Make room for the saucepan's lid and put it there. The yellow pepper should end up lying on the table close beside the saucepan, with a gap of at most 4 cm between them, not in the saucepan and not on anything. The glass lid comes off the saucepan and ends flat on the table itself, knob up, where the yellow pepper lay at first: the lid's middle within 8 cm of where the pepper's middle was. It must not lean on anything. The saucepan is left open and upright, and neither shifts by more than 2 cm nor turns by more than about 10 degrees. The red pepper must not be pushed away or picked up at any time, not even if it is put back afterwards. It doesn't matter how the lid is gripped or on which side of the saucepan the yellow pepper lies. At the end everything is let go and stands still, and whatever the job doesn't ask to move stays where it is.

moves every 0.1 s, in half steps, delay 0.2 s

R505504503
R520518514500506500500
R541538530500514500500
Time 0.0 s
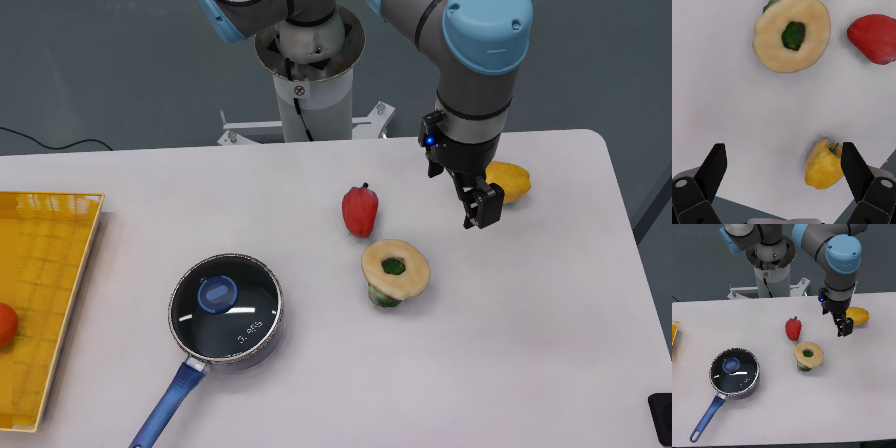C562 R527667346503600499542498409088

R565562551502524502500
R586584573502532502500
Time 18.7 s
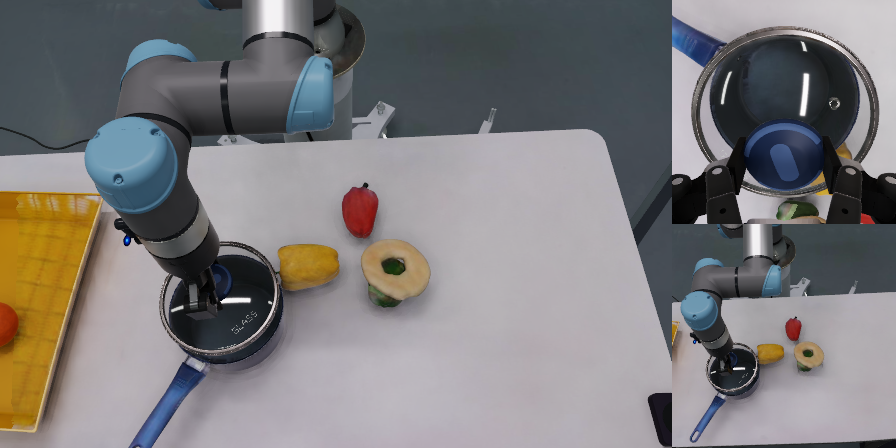C562 R445680323500600500513500401059

R500504502
hold
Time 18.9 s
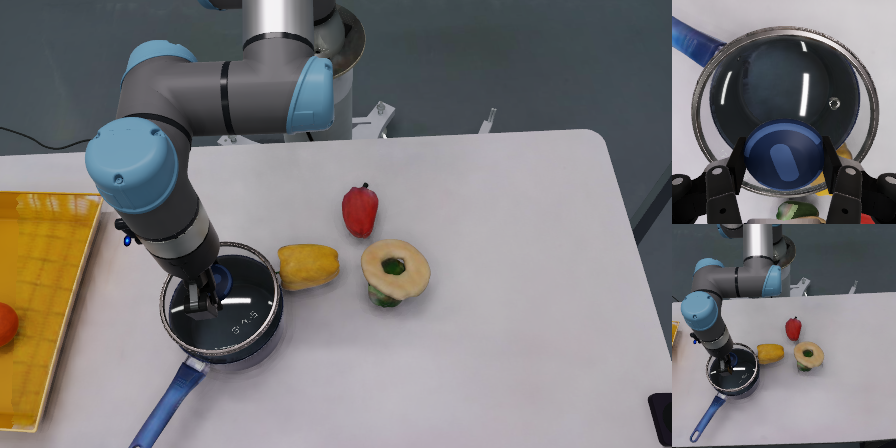C562 R445681323500600500513500401059

hold
hold
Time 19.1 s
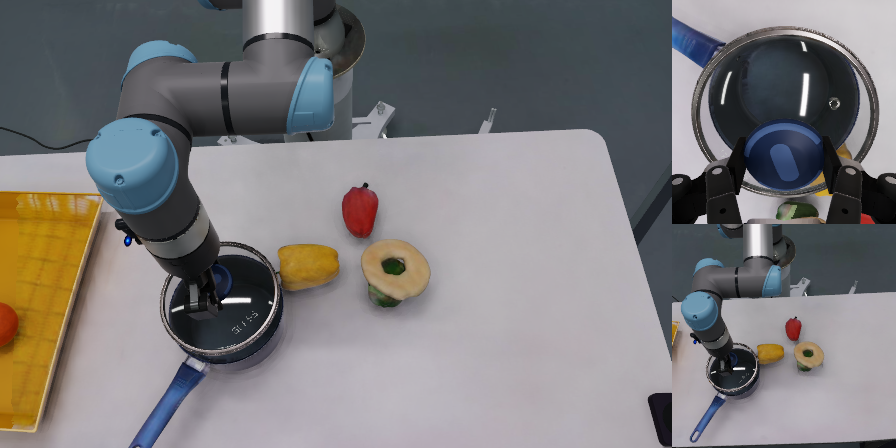C562 R445681323500600500513500401059

hold
hold
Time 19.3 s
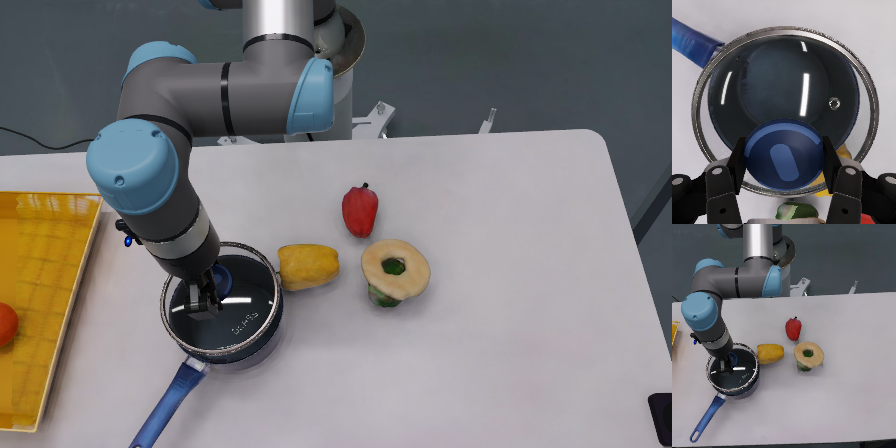C562 R445681323500600500513500401059

R515500501
R556502504
R617504511
R690506523
R758506543
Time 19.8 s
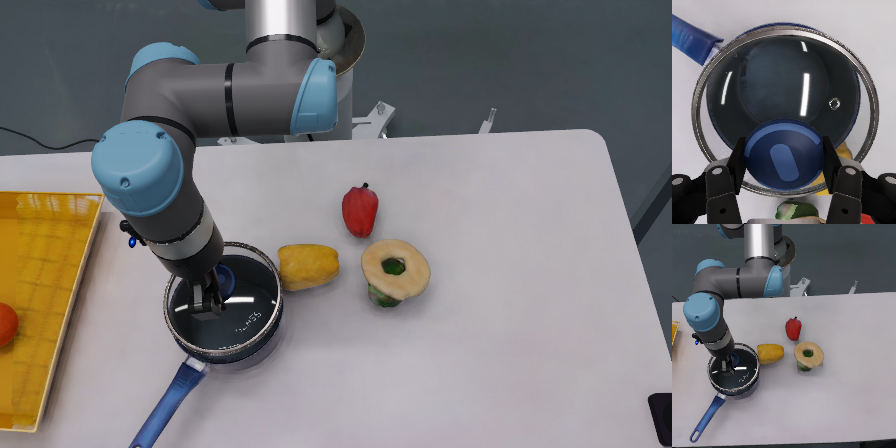C562 R447682323500600501513501401059

R716506540
R753508567
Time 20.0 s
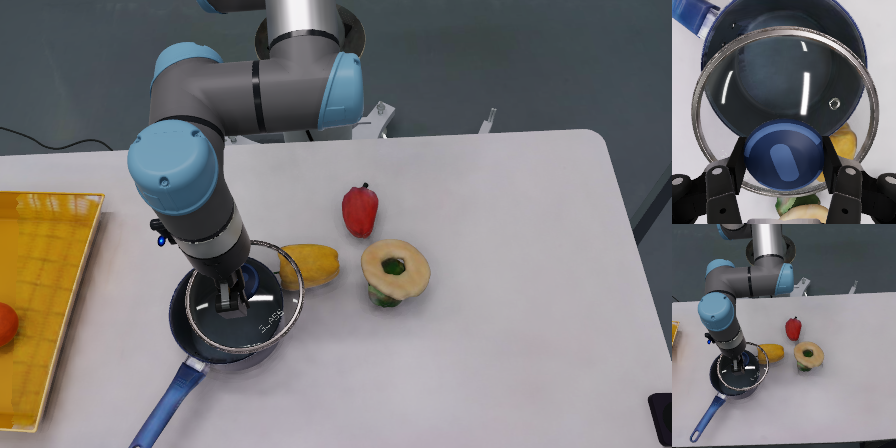C562 R457682324500600501513501401059

R782512597
R730508584
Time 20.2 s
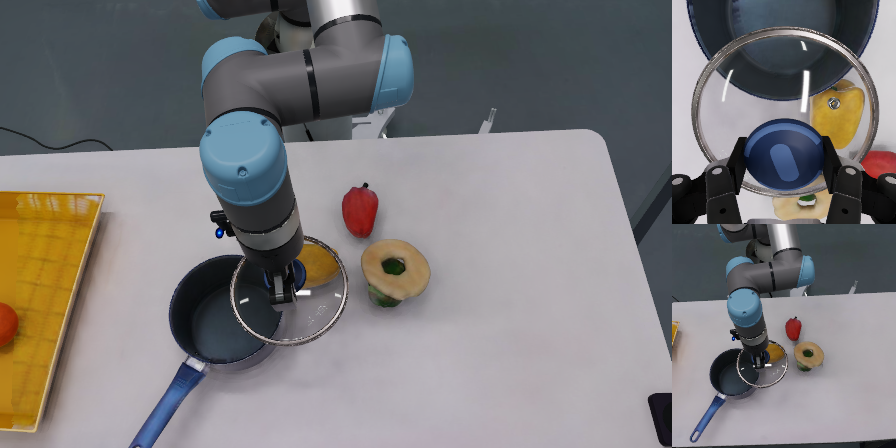C562 R473683327500600501513501401059

R758512617
R684508592
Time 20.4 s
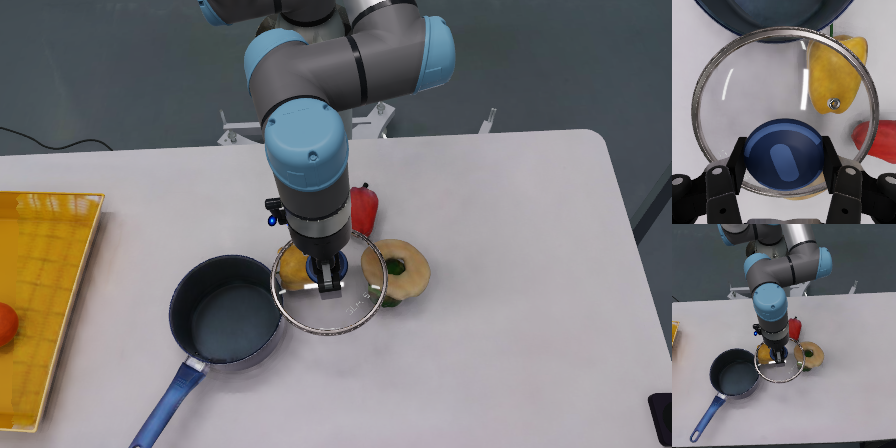C562 R488684331500600501513501401059

R712510625
R728514658
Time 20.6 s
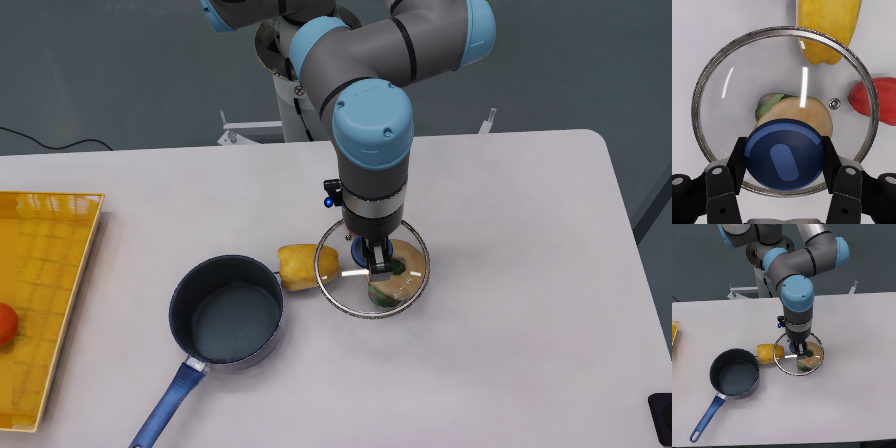C562 R503685337500600501513501401059

R683510633
R689512659
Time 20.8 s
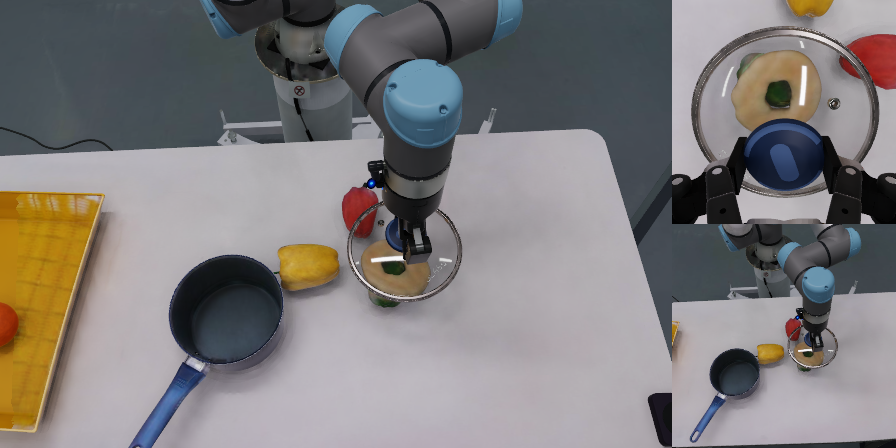C562 R515686344500600501513501401059

R675514668
R666514676
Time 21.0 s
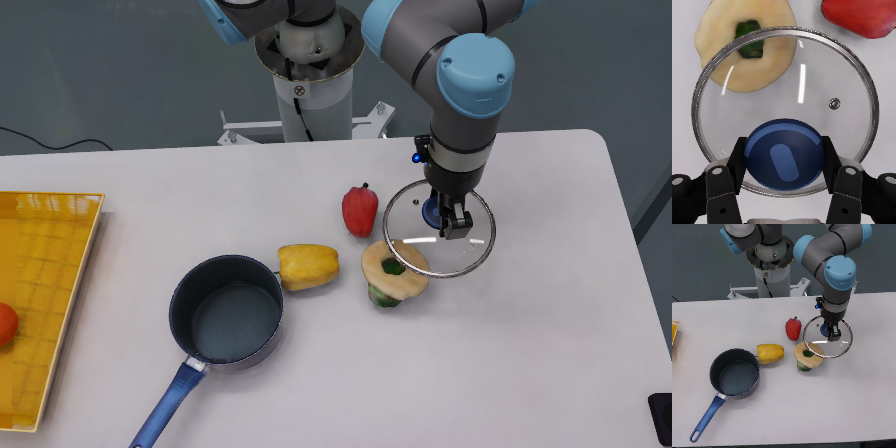C562 R528687353500600501513501401059

R641514665
R605510630
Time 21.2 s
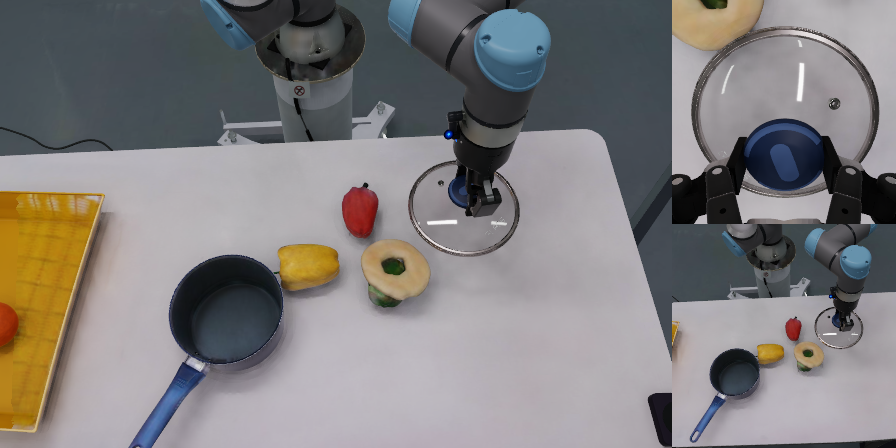C562 R536687360500600501513501401059

R567506588
R538502551
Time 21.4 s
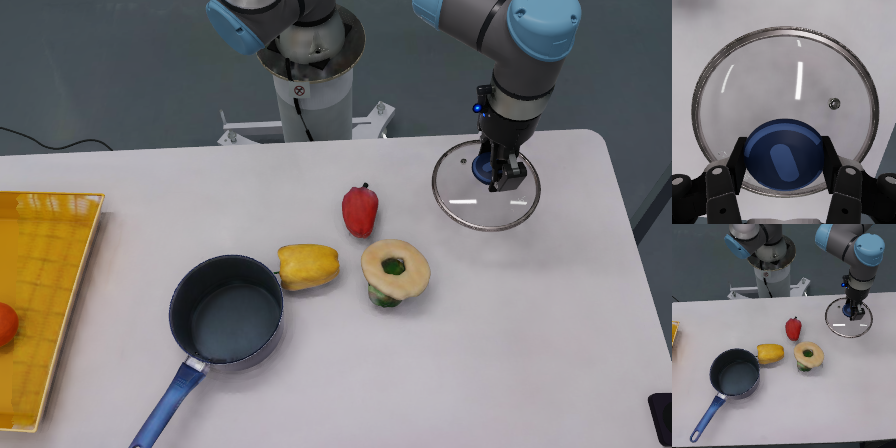C562 R548689373500600501513501401059

R520498526
R509496512
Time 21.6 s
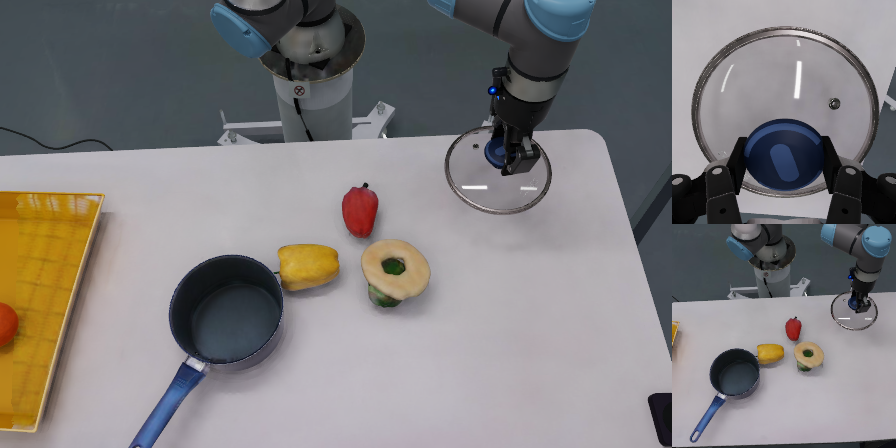C562 R553689380500600501513501401059

R503496503
hold
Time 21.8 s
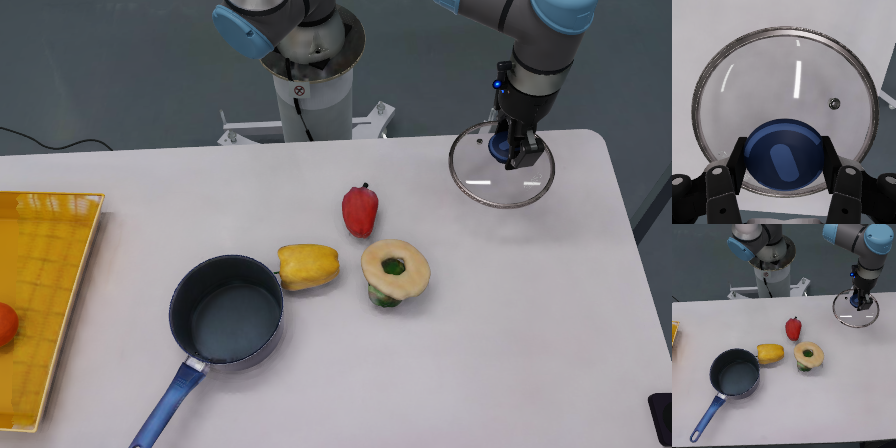C562 R555690382500600501513501401059

R497498495
R497500495
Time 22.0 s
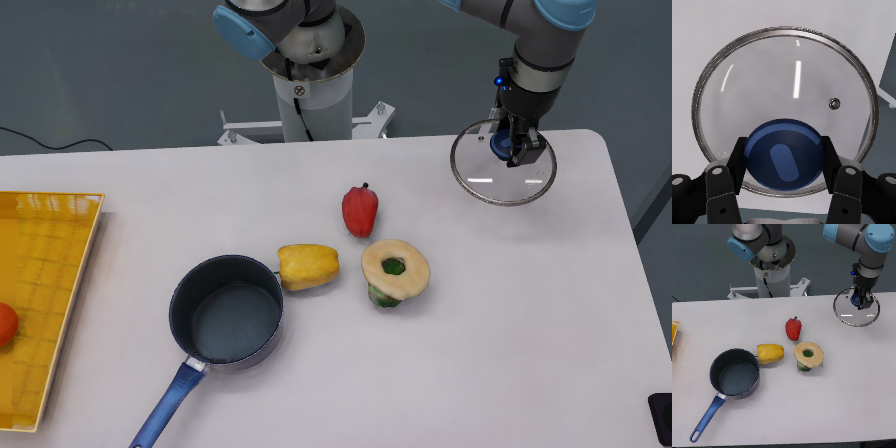C562 R555689383500600500513500401059

R497500495
R497500497
hold
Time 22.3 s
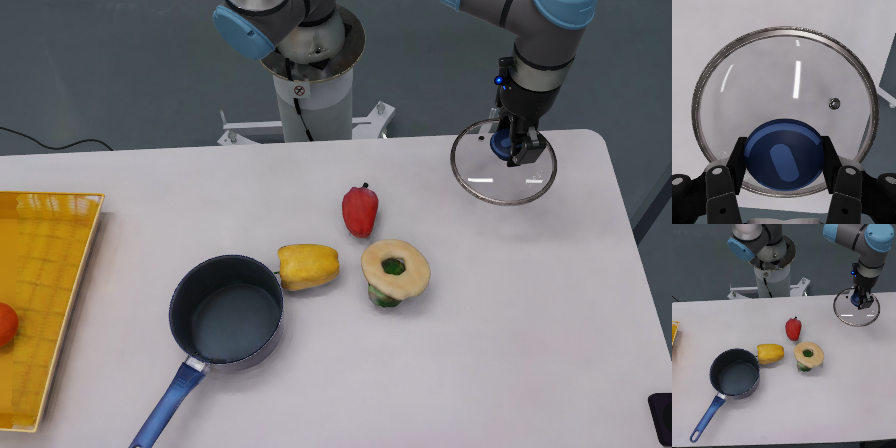C562 R555689383500600500513500401059

hold
hold
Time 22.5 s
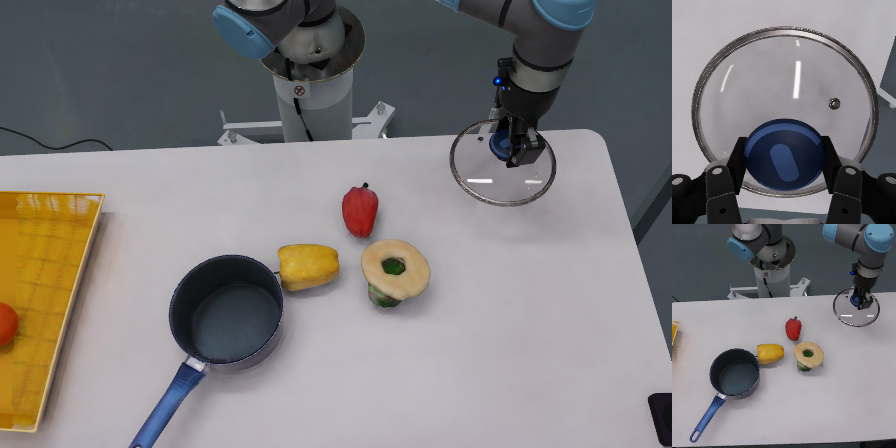C562 R555689382500600500513500401059

R502512500
R502526500
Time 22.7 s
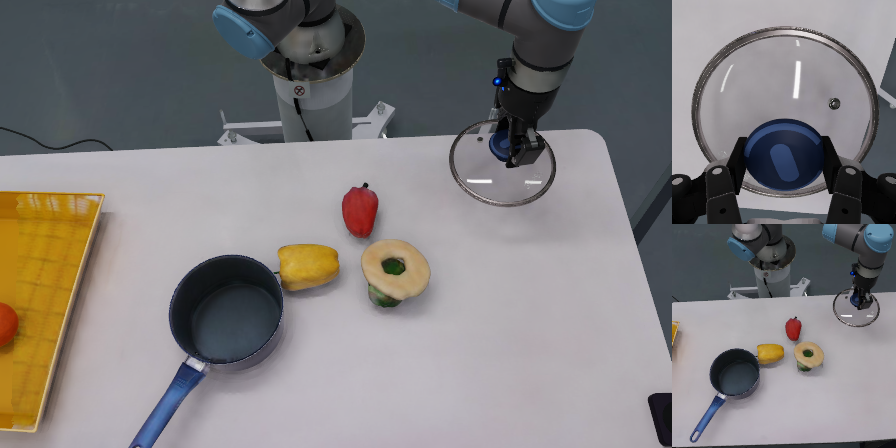C562 R555689382500600500513500401059

R502530500
R500538502
R498544502
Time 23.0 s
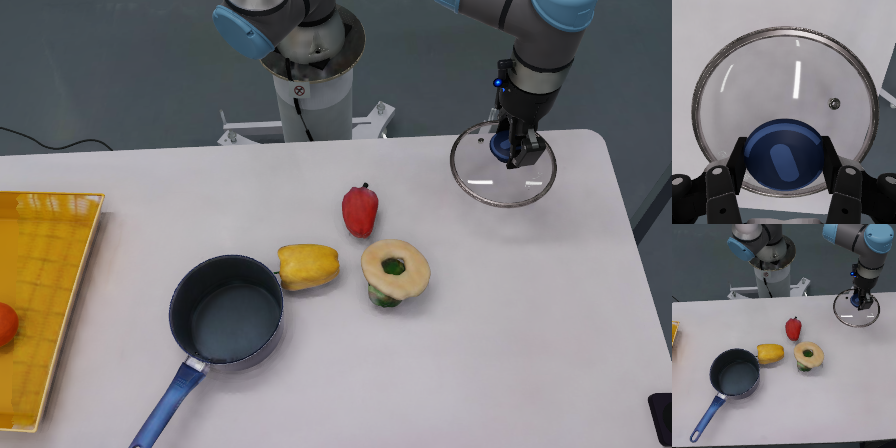C562 R555690382500600500513500401059

R498540502
R498542502
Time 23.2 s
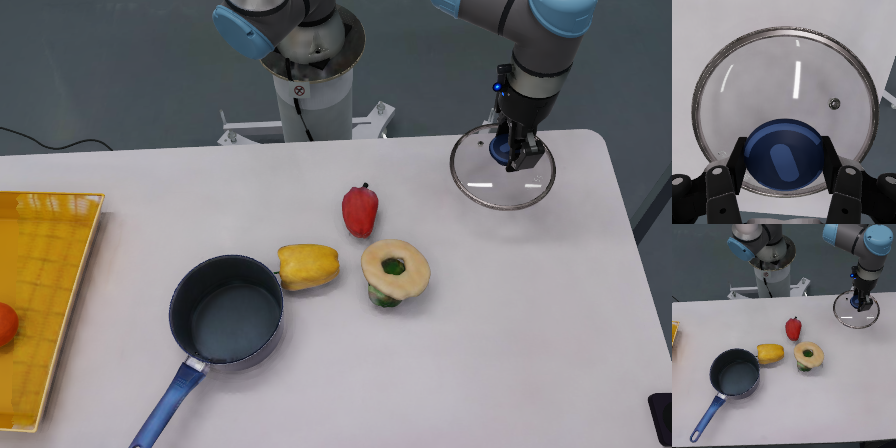C562 R555692382501600500513500401059

R498544502498500502490
R498540502
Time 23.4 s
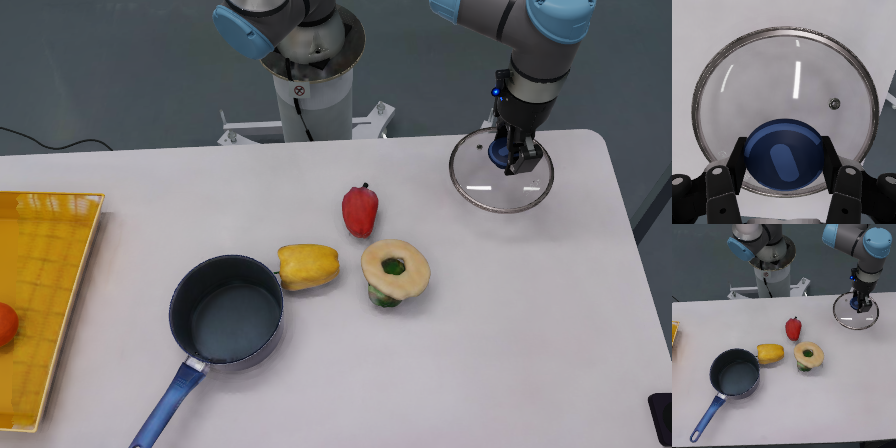C562 R555694382500600500513500401059

R498544502
R499546504
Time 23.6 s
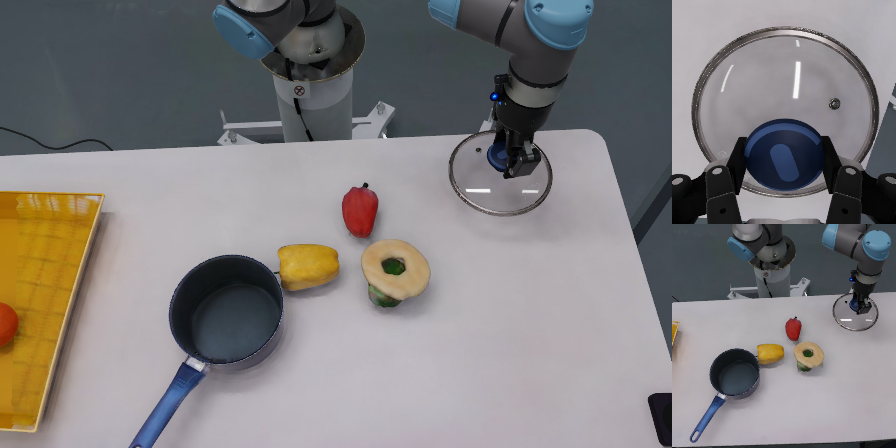C562 R555697382500600500513500401059

R499542504
R499544504
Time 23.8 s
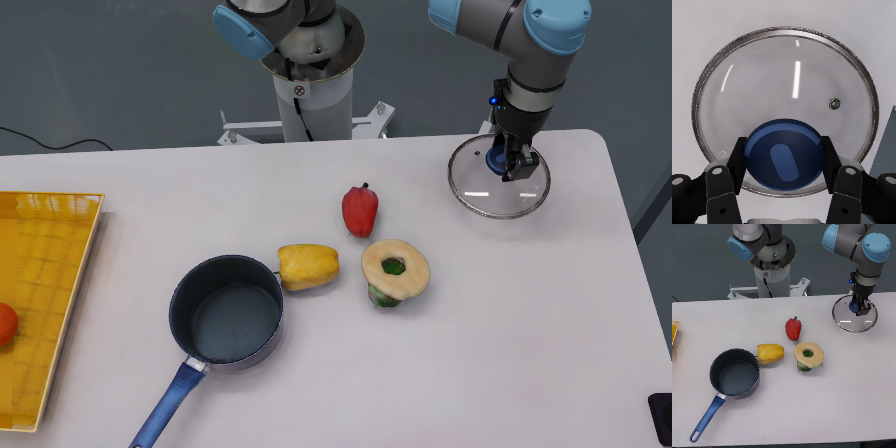C562 R555699382500600499513500401059

R500544502
R500540502
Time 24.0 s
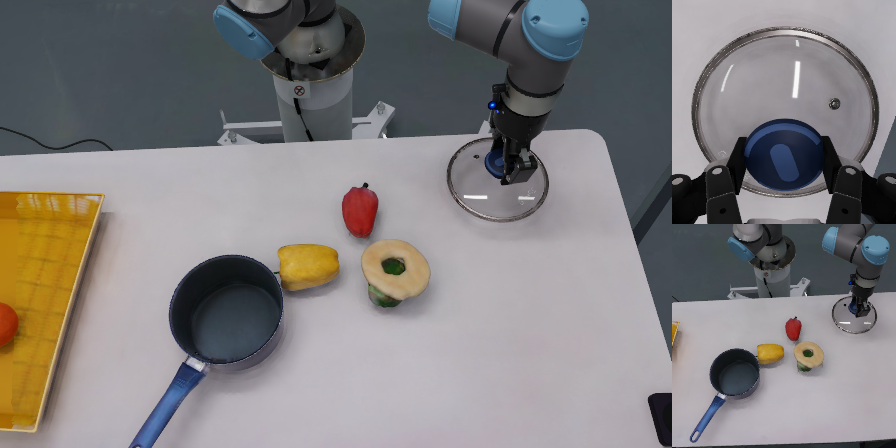C562 R555701382500600499513499401059

R500542502
R498542502
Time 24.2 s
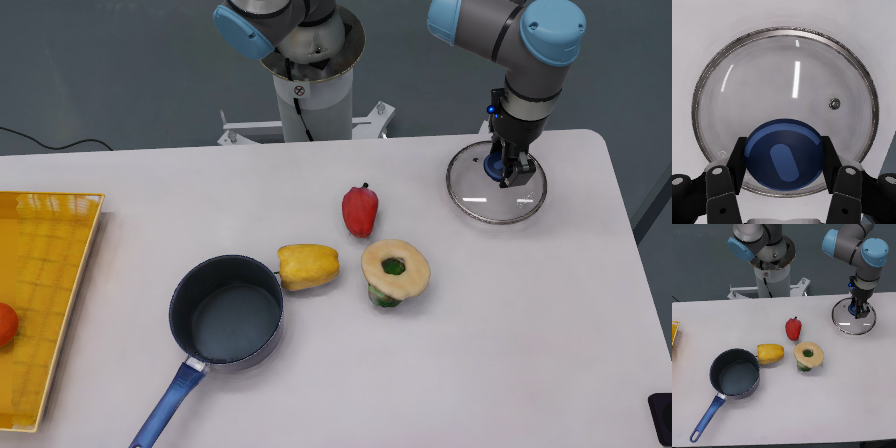C562 R555704382500600499513499401059

R498540502
R498538502
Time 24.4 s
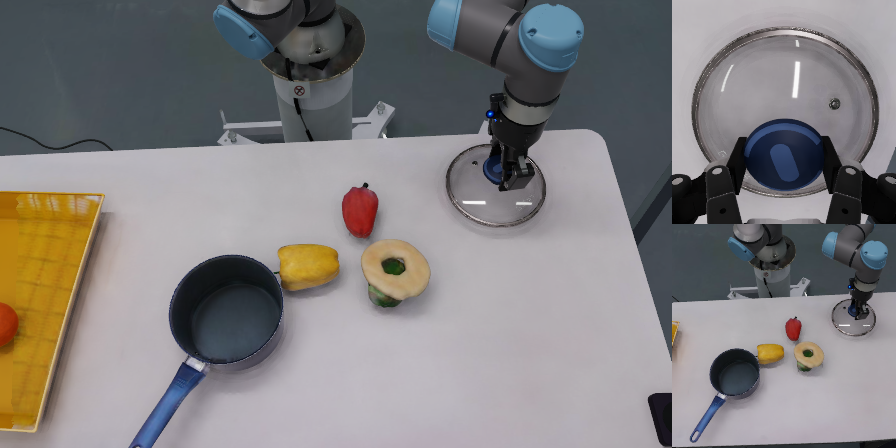C562 R555706382500600499513499401059

R498528502500500500529
R499520504500500500529
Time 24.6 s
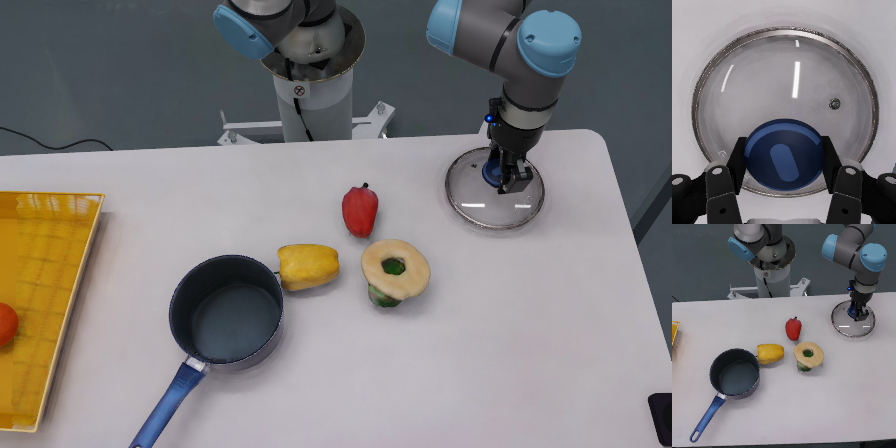C562 R555708382500600499513499401059

R499512504500500500529
R499508504500500500529
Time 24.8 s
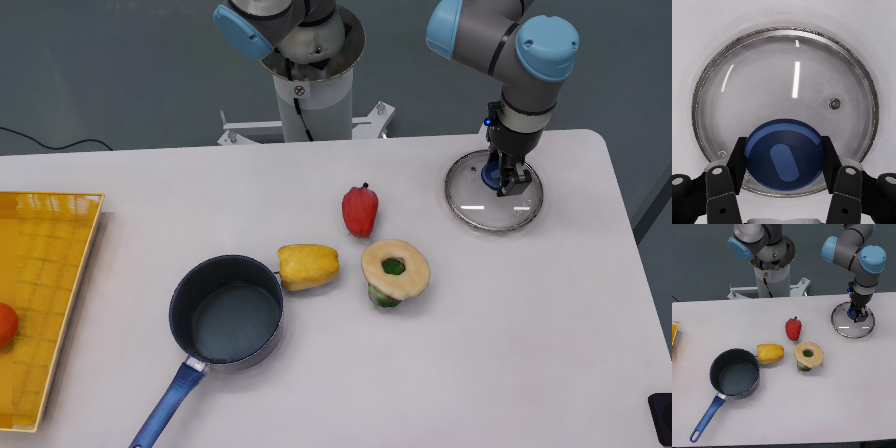C562 R555710382500600499513499401059

R498506502502500502525
R498504502502500502508
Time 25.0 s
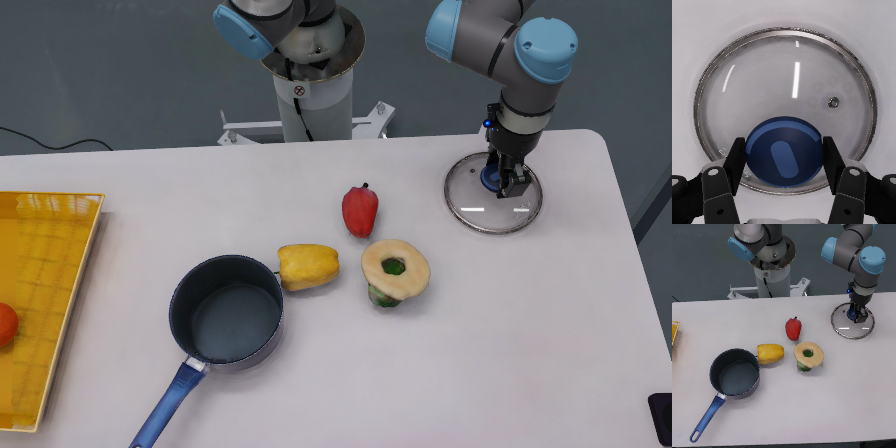C562 R555711382500600499513499401071

R498504502
hold
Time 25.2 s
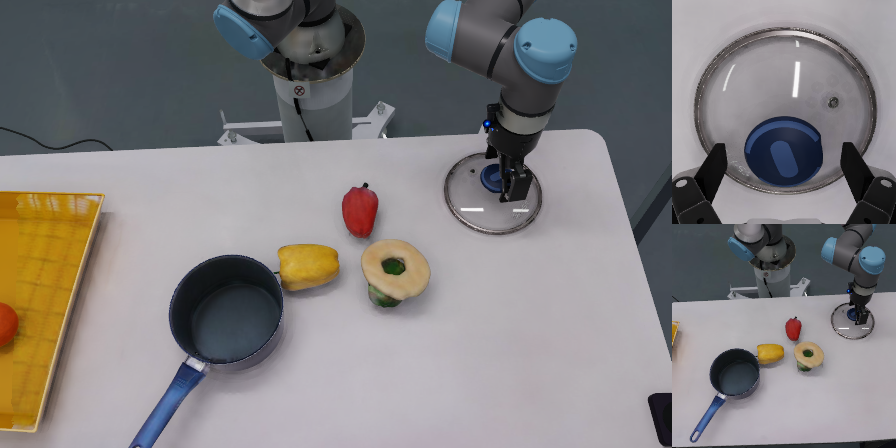C562 R555711382500600499513499401088

hold
hold
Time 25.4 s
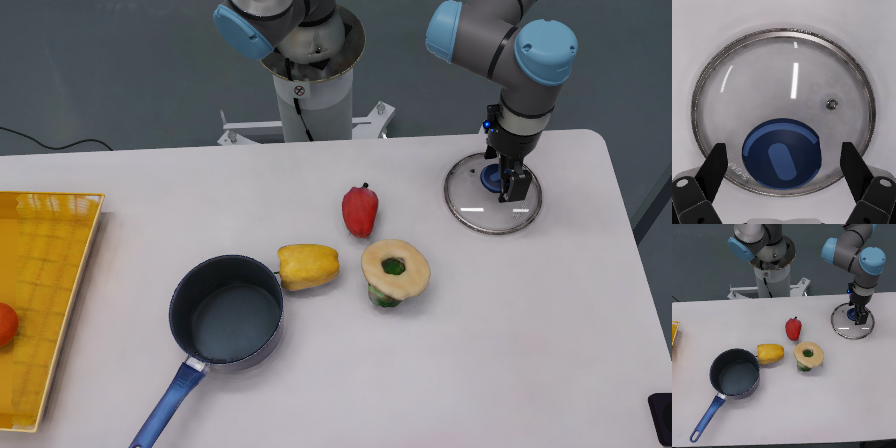C562 R555712382499600500513500401087

hold
hold
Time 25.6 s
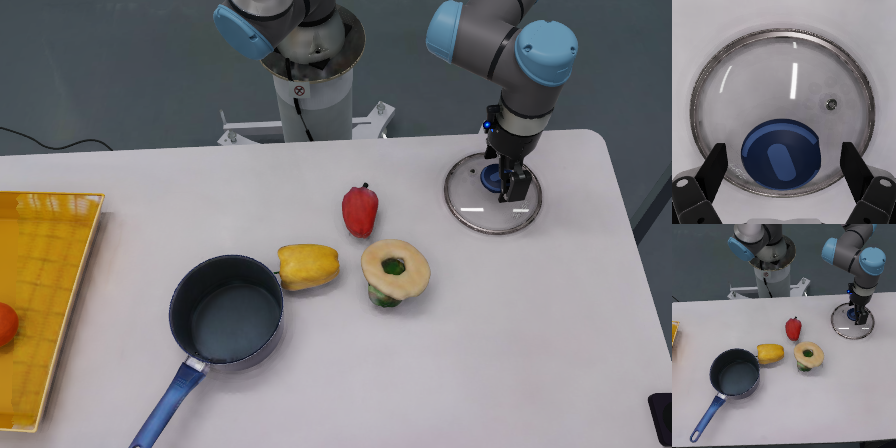C562 R555712382499600500513500401087

hold
R500478500
R500456500
R500428500
R502404500
R500386500
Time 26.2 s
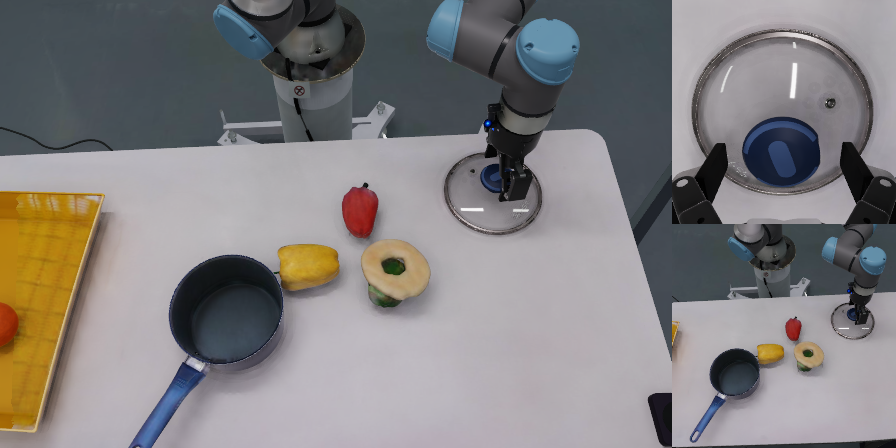C562 R555710382499600500513501401087

R500372500
R500398500
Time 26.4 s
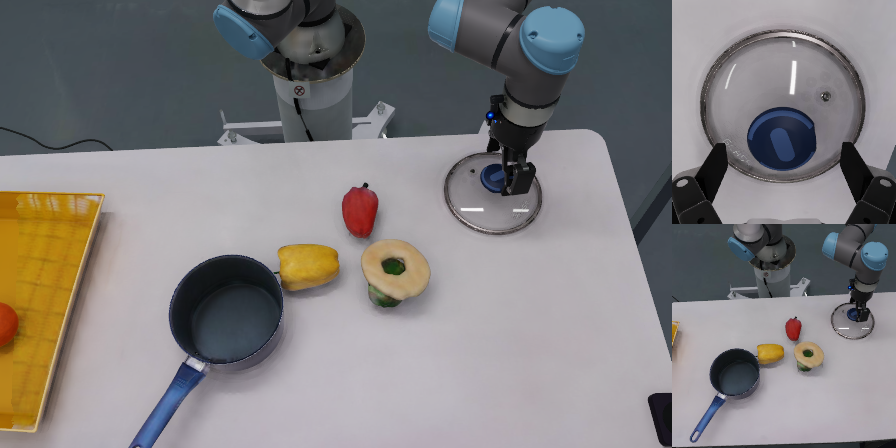C562 R555705382499600500513501401087

R500428500
R500458500
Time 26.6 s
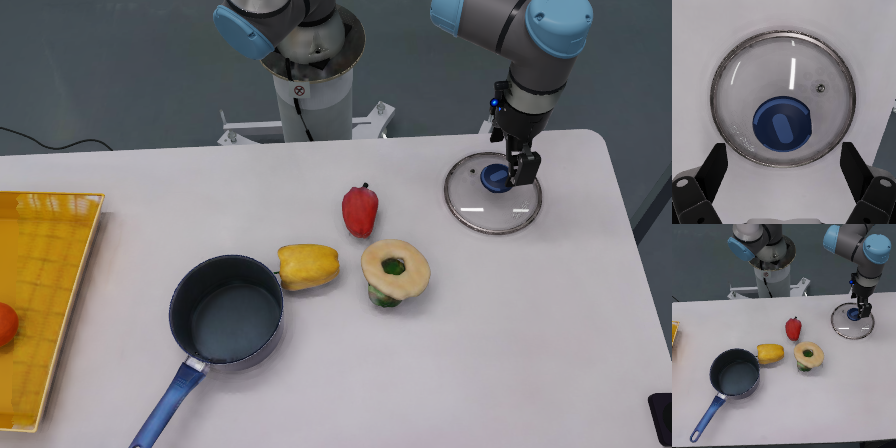C562 R555697382499600500513501401087

R500478500
R500490500
